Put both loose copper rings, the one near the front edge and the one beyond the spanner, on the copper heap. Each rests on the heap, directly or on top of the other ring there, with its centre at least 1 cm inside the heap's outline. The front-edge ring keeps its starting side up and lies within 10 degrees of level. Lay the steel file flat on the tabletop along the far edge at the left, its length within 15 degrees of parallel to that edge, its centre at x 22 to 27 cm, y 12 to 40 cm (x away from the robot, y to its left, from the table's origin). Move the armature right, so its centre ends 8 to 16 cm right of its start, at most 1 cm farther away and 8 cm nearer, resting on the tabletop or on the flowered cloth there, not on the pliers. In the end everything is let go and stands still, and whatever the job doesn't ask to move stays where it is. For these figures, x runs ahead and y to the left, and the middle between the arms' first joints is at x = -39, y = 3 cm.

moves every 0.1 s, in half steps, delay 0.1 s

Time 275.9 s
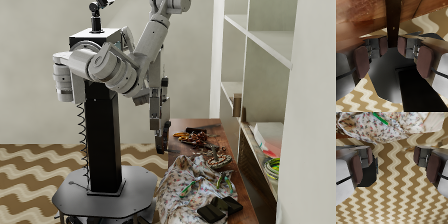C521 R486639587498600499491499400101e466585534 L490729709500600500467500405032e477668773

L500500498500500500492
hold
hold
hold
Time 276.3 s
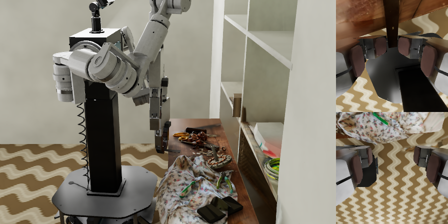C521 R486639587498600499491499400101e466585534 L490729709500600500467500405023e477668773

hold
hold
hold
hold
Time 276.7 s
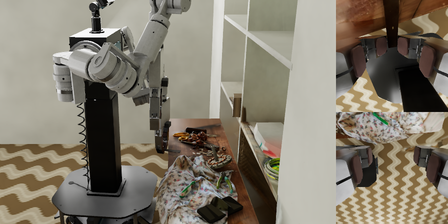C521 R486639587498600499491499400101e466585534 L490729709500600500467500405022e477668772

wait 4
L500482500
L500466500
L500452498
L500446498
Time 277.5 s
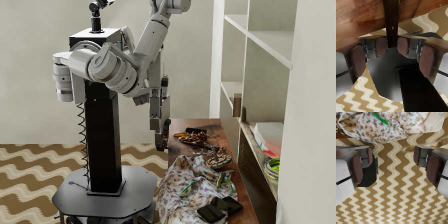C521 R486639587498600499491499400101e466585534 L490724710499600501467500406022e478667770

L502456496
L502468496
L500484498
L500496498
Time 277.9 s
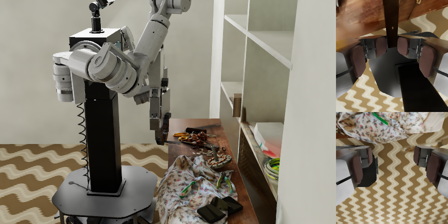C521 R486639587498600499491499400101e466585534 L490717709500600500467500406022e479664766

hold
hold
L519488508502506498500
L540476514504512498500
L564464520508518495500
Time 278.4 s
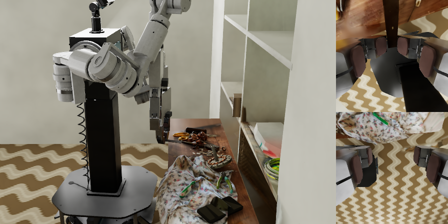C521 R486639587498600499491499400101e466585534 L494714710500600501463501407022e483660766

L581454528510524495500
L594460533513534493500e581426526
L598472534515540492500e580424536
L605484542517544490500
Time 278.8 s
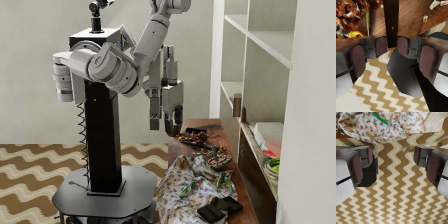C521 R486639587498600499491499400101e466585534 L512707716506599510440511421022e495649769

L601492540517546490500
L599496542519546490500
L601498542519546490500
L601498542519548490500e519482528
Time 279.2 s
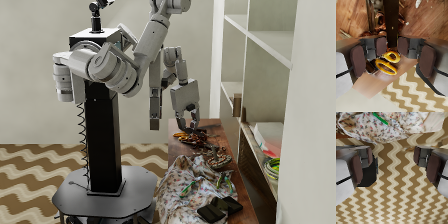C521 R486639587498600499491499400101e466585534 L533706724518597518417525450022e504638776

L601498542517548490500e511494527
L593502541517546490500
L593502541519546490500
L584510536515540492500
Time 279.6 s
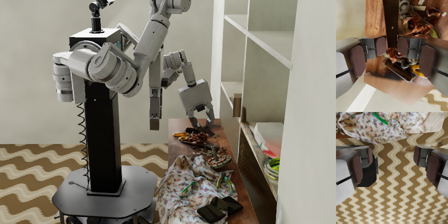C521 R486639587498600499491499400101e466585534 L554706732533592521408536487022e507637783

L569522529512532495500
L555534525510524497500e486536522
L546544519508518497500e484538518
L533540511504512498500
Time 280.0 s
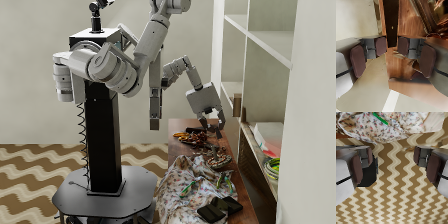C521 R486639587498600499491499400101e466585534 L568712737541589520409540509022e506641788

L525532507504508500500
L522528504e481530490
L520524502e474538483
L512530495
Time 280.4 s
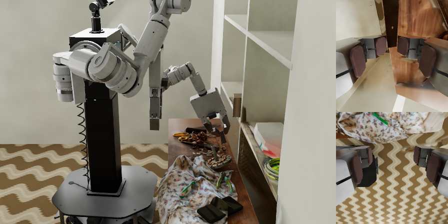C521 R486639587498600499491499400101e466585534 L573718739542588521409540513022e503646789

L514526499
L508512501e485518491
Le487518489
L496504496
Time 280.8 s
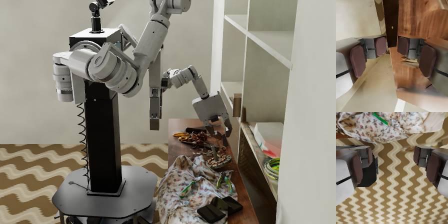C521 R486639587498600499491499400101e466585534 L575721738542589520409540513022e501649787

hold
hold
hold
L500500500500500500509
L500500500500500500509
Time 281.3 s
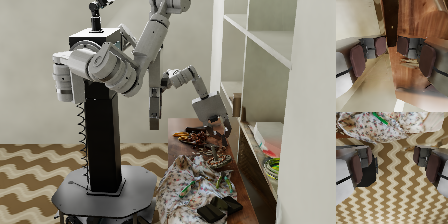C521 R486639587498600499491499400101e466585534 L575722738542589520409540513029e500650787

hold
L500500500500500500506
hold
hold
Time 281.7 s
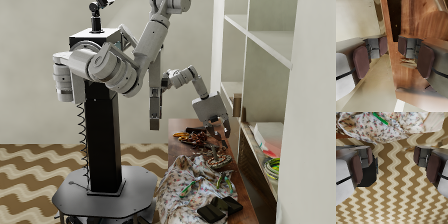C521 R486639587498600499491499400101e466585534 L575722738542589520409540513026e500650787

hold
hold
hold
hold
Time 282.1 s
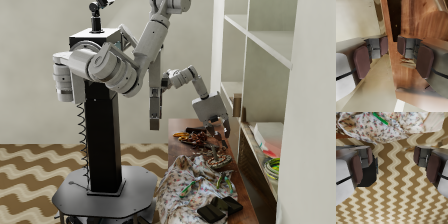C521 R486639587498600499491499400101e466585534 L575722738542589520409540513027e500650787

hold
hold
hold
hold
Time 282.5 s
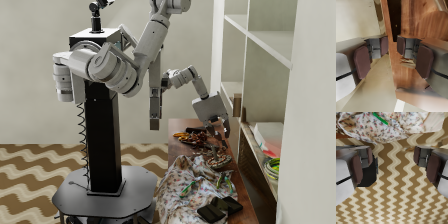C521 R486639587498600499491499400101e466585534 L575722738542589520409540513027e500650787

hold
hold
hold
hold
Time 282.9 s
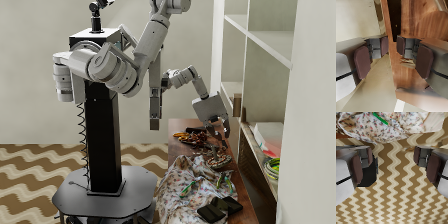C521 R486639587498600499491499400101e466585534 L575722738542589520409540513028e500650787

hold
hold
hold
hold
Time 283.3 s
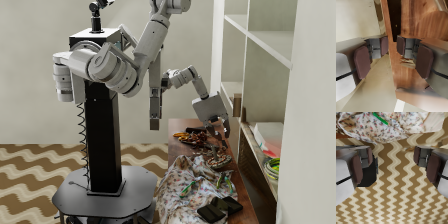C521 R486639587498600499491499400101e466585534 L575722738542589520409540513028e500650787

hold
hold
hold
hold
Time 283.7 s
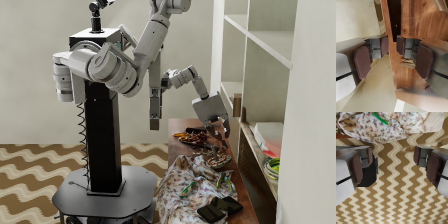C521 R486639587498600499491499400101e466585534 L575722738542589520409540513029e500650787

hold
hold
hold
hold
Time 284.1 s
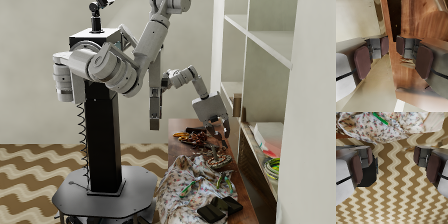C521 R486639587498600499491499400101e466585534 L575722738542589520409540513031e500650787

hold
hold
hold
hold
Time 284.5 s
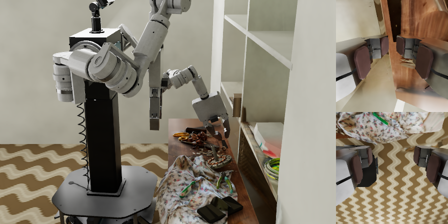C521 R486639587498600499491499400101e466585534 L575722738542589520409540513031e500650787

hold
hold
hold
hold
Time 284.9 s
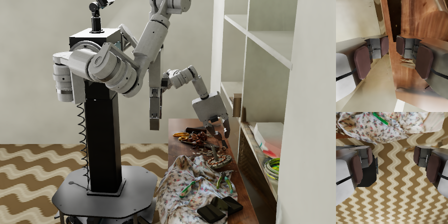C521 R486639587498600499491499400101e466585534 L575722738542589520409540513031e500650787

hold
hold
hold
hold
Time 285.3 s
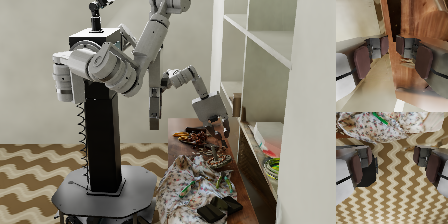C521 R486639587498600499491499400101e466585534 L575722738542589520409540513032e500650787

L500500500500500500507
L500498500500500500506
L500498500500500500508e480520484
L502496500500500500509e476526478
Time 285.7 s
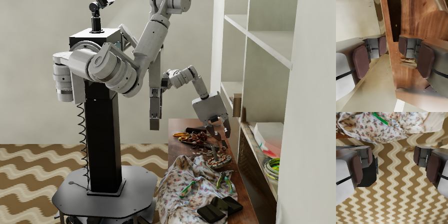C521 R486639587498600499491499400101e466585534 L576721738542588520410540514042e500650786

L496500496
L500494500
L492474503
L484454506e490508483
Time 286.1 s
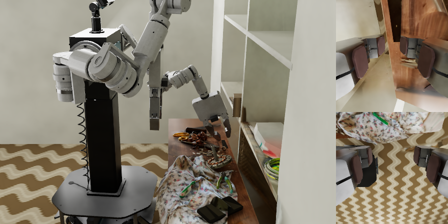C521 R486639587498600499491499400101e466585534 L574720738541589521409539513044e498652784

L477444512496494502540e492504483
L468442519491488507540
L460434544484476518532
L452432561478466524519
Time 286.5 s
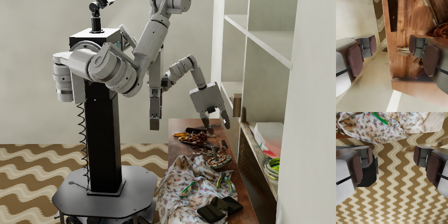C521 R486639587498600499491499400101e466585534 L566707744532593519405533502093e499650783

L449430570475462527506
L447432570475462527500e529462529
L452438563476466525500e530462537
L459440567478468522500
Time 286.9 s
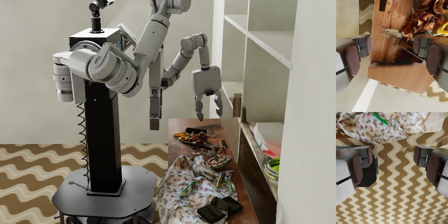C521 R486639587498600499491499400101e466585534 L555693757509599507405511472101e503644785

L470462545486478516500
L482478524491486509500
L491490513495494507500e506492516
L498500504e505496514
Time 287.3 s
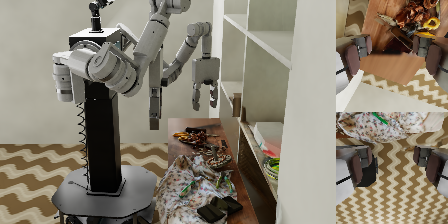C521 R486639587498600499491499400101e466585534 L550686763500600499408500461101e506640789

L499502506
L498502504
L498504502
L498504502
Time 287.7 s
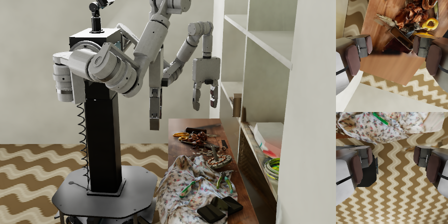C521 R486639587498600499491499400101e466585534 L551686764500600499408500460101e507639790

hold
hold
hold
hold
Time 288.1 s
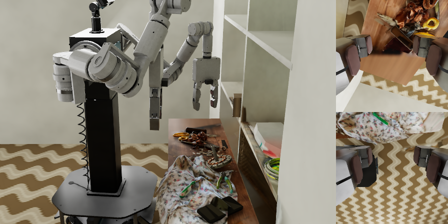C521 R486639587498600499491499400101e467585535 L551686765500600499408500460101e507639790

R511508513500502500500
R525516526500504500500
R541528544500508500500
R554538561500510500500e532504535
R564546572500510500500e539506546
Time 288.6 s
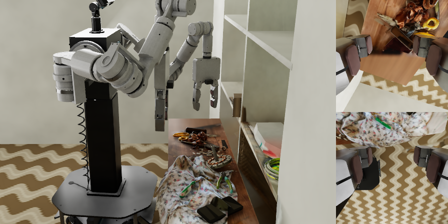C521 R495645595498600499485499401101e472587540 L551686765500600499408500460101e507639790

R566548574500512500500
R568548579500512500500
R568550579500512500500
R568550579500512500500
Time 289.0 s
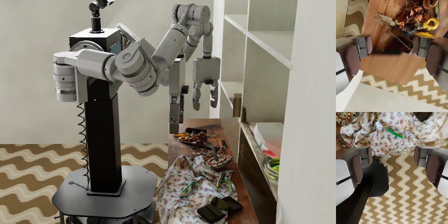C521 R511654611500600499475499403101e481589552 L551686765500600499408500460101e507639790

R568548579500512502500
R569548581500512502500
R566548580500512500500
R566550580500512500500
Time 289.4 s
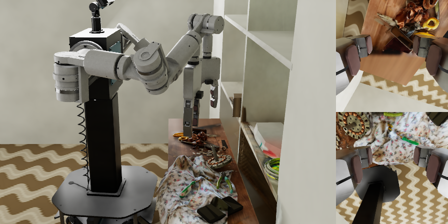C521 R526665628500600500466500406101e489592567 L551686765500600499408500460101e507639790

R566548580500512500500
R566548580500512500500
R566550580500512500500
R566552578500512500500
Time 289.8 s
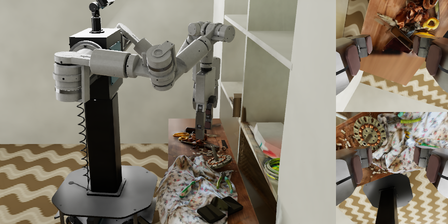C521 R542675645500600500456500410101e493594585 L551686765500600499408500460101e507639790

R564554578500512500500
R549558561500512500500
R535562549500510502500
R519550530
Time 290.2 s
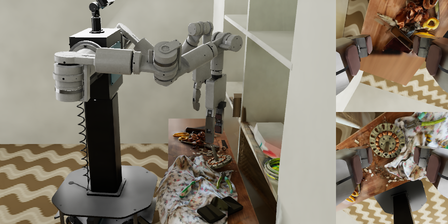C521 R554688657500600500449500414101e495595601 L551686765500600499408500460101e507639790

R510538519500504500500
R505518508
R500506502
hold
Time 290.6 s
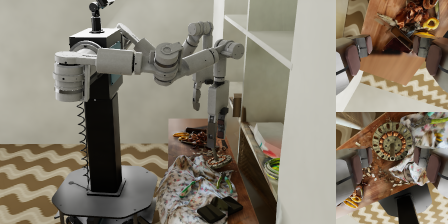C521 R555692660500600500447500415101e494597606 L551686765500600499408500460101e507639790

hold
R498518502500498500460
R496536504500498500460
R494548503500498500490
R494552501500498500484
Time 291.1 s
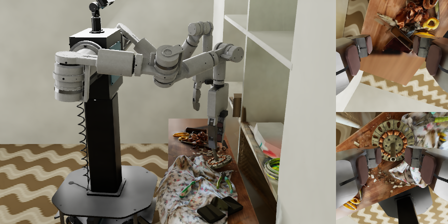C521 R555698661500600500449500414046e494600606 L551686765500600499408500460101e507639790

R496554498
R498552500
R498540500
R498532500
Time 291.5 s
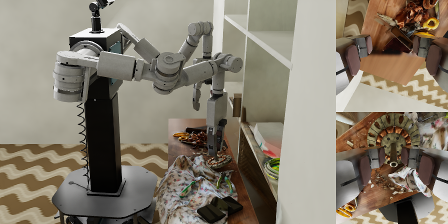C521 R554709661500600500449500414045e494605605 L551686765500600499408500460101e507639790

R500518500500500500492
R500504500500500500491
hold
hold
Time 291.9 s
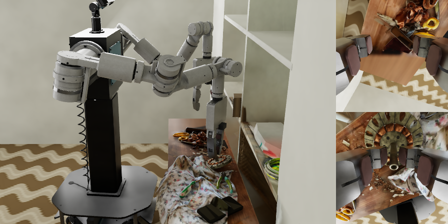C521 R554711661500600500449500414035e494607605 L551686765500600499408500460101e507639790

hold
hold
hold
hold
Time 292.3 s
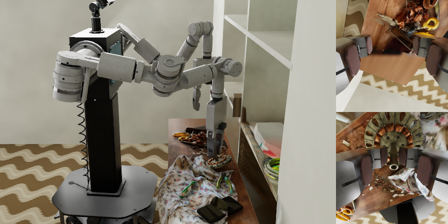C521 R554711661500600500449500414035e494607605 L551686765500600499408500460101e507639790

hold
hold
hold
hold
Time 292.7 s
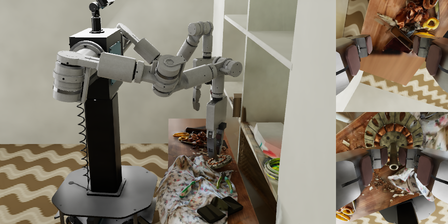C521 R554711661500600500449500414035e494607605 L551686765500600499408500460101e507639790

hold
hold
hold
hold
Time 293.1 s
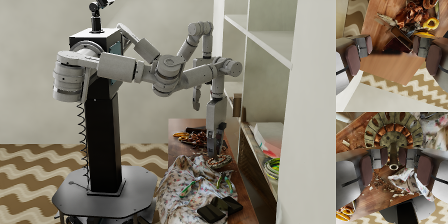C521 R554711661500600500449500414036e494607605 L551686765500600499408500460101e507639790

hold
hold
hold
hold
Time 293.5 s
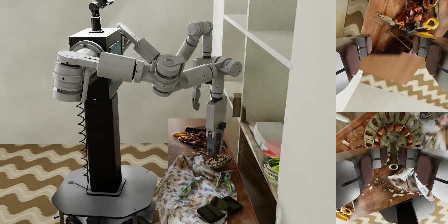C521 R554711661500600500449500414037e494607605 L551686765500600499408500460101e507639790

hold
hold
hold
hold
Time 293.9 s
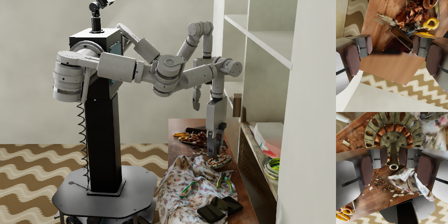C521 R554711661500600500449500414037e494607605 L551686765500600499408500460101e507639790

hold
hold
hold
hold
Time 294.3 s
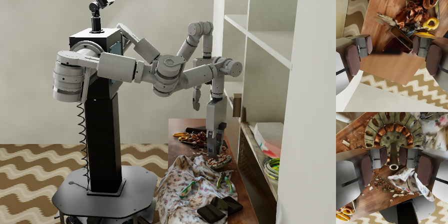C521 R554711661500600500449500414037e494607605 L551686765500600499408500460101e507639790

hold
hold
hold
hold
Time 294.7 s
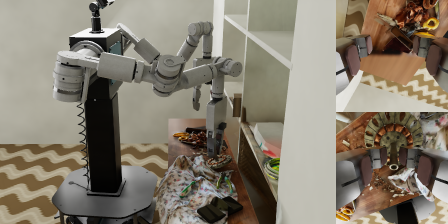C521 R554711661500600500449500414036e494607605 L551686765500600499408500460101e507639790

hold
hold
hold
hold
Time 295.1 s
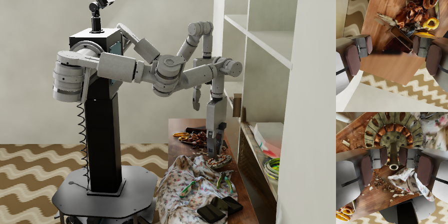C521 R554711661500600500449500414035e494607605 L551686765500600499408500460101e507639790

hold
hold
hold
hold
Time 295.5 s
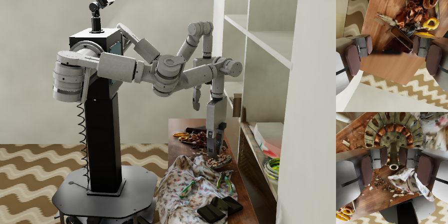C521 R554711661500600500449500414035e494607605 L551686765500600499408500460101e507639790

hold
hold
R500500500500500500490
R500500500500500500491
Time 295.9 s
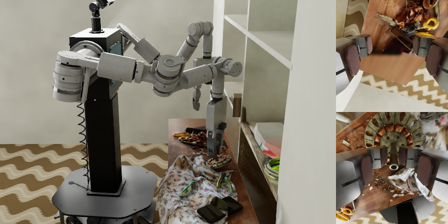C521 R554711661500600500449500414027e494607605 L551686765500600499408500460101e507639790

hold
hold
hold
hold
R500500500500500500489
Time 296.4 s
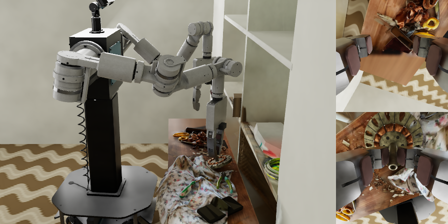C521 R554711661500600500449500414026e494607605 L551686765500600499408500460101e507639790

R500500500500500500489
hold
R500500500500500500509
hold
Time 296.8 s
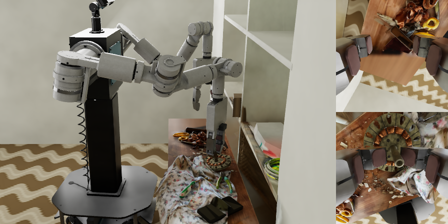C521 R554712660500600500448500414015e494607604 L551686765500600499408500460101e507639790

hold
hold
hold
hold
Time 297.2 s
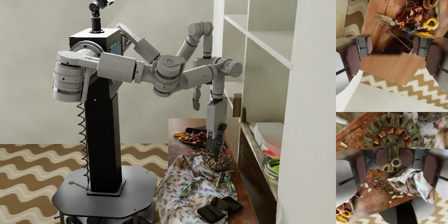C521 R554712660500600499448500414015e494607604 L551686765500600499408500460101e507639790

hold
hold
hold
hold
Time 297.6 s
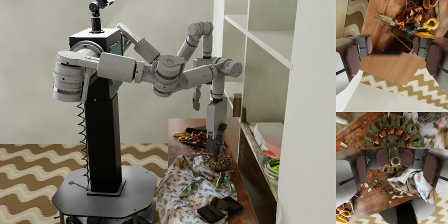C521 R554712660500600499448500414015e494607604 L551686765500600499408500460101e507639790

hold
hold
hold
hold
